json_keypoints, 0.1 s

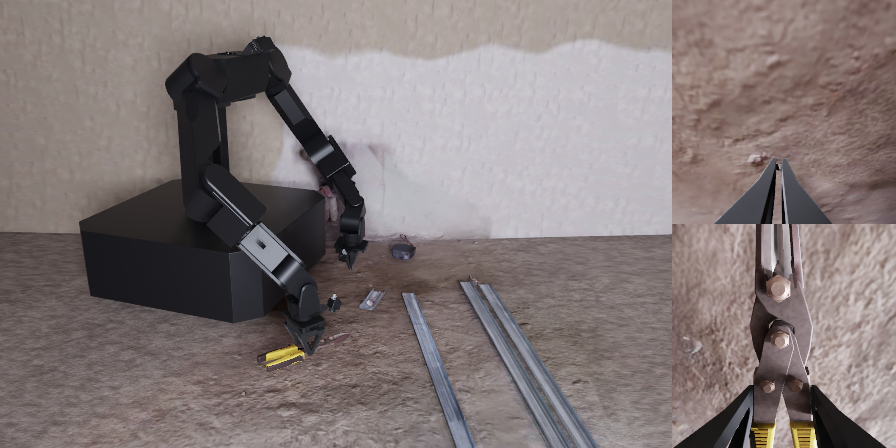R 377 -380 69, 3 6 -100, 81 -59 -1, 43. L 299 196 34, -6 12 -99, -100 -4 5, 5. Camera 904 -1604 878, -32 88 -34, 94 34 0
{"right": {"points": [372.8, -387.4, 188.3, 351.4, -361.8, 68.8, 402.2, -399.2, 68.3]}, "left": {"points": [306.0, 181.1, 153.0, 286.7, 195.4, 34.8, 311.1, 196.4, 33.5]}}

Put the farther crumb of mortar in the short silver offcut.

{"right": {"points": [372.7, -387.1, 188.0, 368.6, -374.3, 68.4, 384.7, -386.2, 68.2]}, "left": {"points": [333.2, 166.4, 172.3, 319.4, 173.8, 52.9, 339.3, 174.6, 52.3]}}
